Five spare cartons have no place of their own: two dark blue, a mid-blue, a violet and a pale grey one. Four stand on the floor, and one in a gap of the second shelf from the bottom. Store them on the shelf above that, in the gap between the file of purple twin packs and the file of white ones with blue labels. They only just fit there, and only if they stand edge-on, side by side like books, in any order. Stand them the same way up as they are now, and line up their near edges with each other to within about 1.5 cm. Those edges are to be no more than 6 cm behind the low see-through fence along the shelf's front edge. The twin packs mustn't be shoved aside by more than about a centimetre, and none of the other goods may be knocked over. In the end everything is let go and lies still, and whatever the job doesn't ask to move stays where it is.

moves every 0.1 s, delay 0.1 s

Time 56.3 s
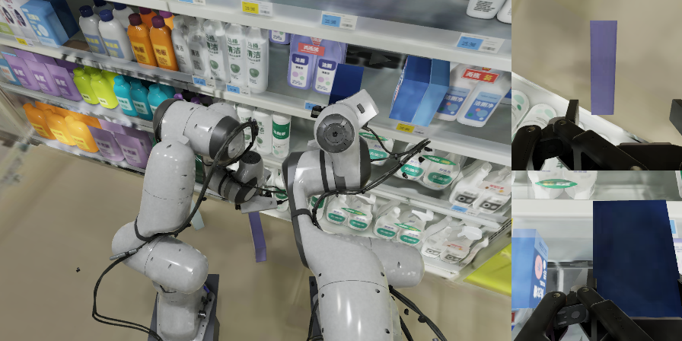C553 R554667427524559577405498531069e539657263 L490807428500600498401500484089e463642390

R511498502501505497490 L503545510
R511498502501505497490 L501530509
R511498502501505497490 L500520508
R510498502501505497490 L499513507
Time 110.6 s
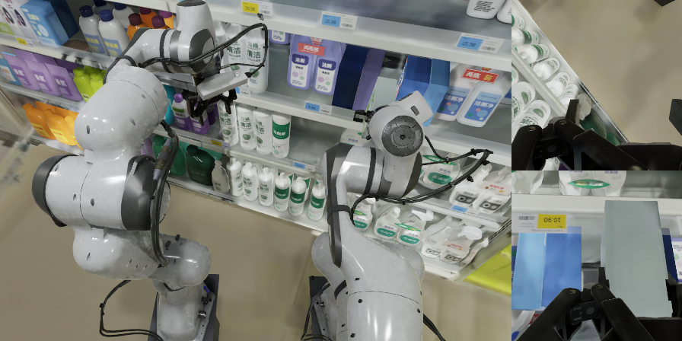C553 R579665422522560577404497529050e540659262 L464685440505599490415499447089e433614329

R520505531502505495490 L494507501503502500500
R514502519501502495490 L494507501503502500500
R510497510501501495490 L495508501503502500500
R507494504501500495490 L495508501503502500500
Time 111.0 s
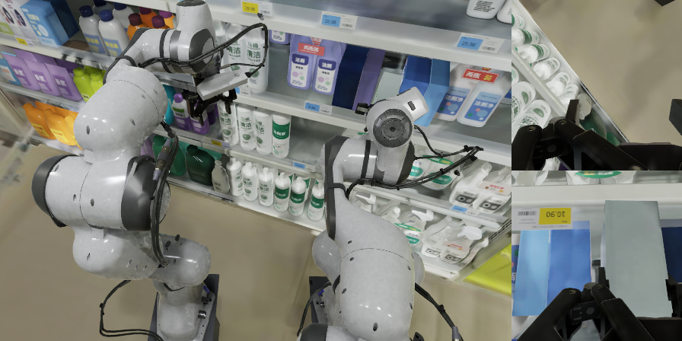C553 R583668430526559576406497535050e537648269 L464685440505599490415499447089e433614329

R507493500501500495490 L495508501503502500500
R507493499501500495490 L495507501503502500500
R507494498501500495490 L495507501502502500500
R507494498501500495490 L495506501
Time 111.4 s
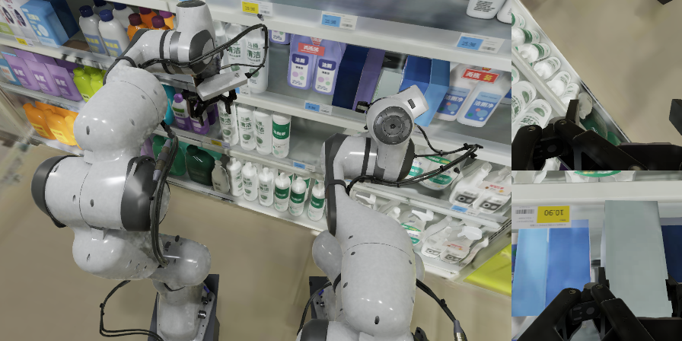C553 R583668431526559576406496535050e537646270 L464685440505599491415499448089e433614329

R507494498501500495490 L495505501
R507494498501500495490 L496505501
R507495498501500495490 L496505501
R506495498501500495490 L496505501
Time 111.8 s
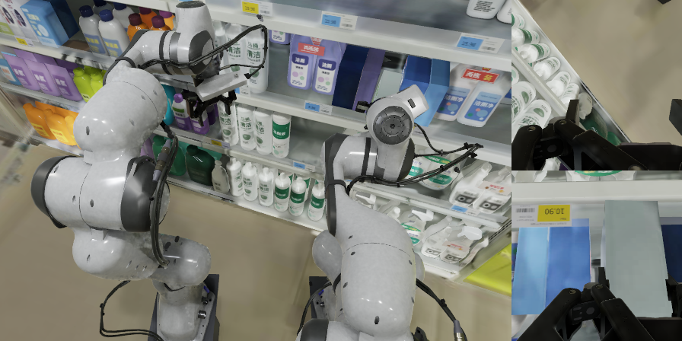C553 R583668431527559576406497535050e537646270 L463686440505599491415499448089e433614329

R505497498501500496490 L496505501
R504498498501500497490 L497504501
R503498498 L498502500
R503498498
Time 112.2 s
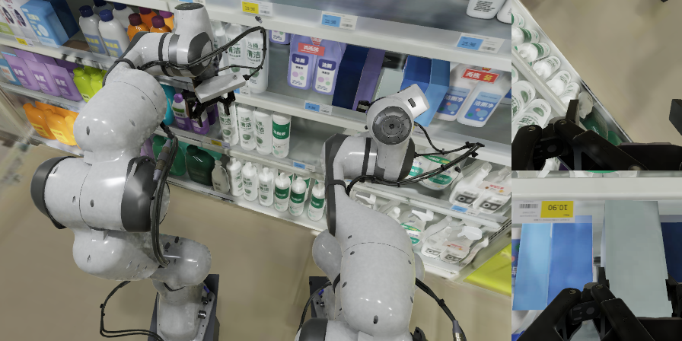C553 R584667431528558576406498535050e536646271 L462687440505599491414500448089e433614329

R503498498
R503499498
R503499498
R502499498
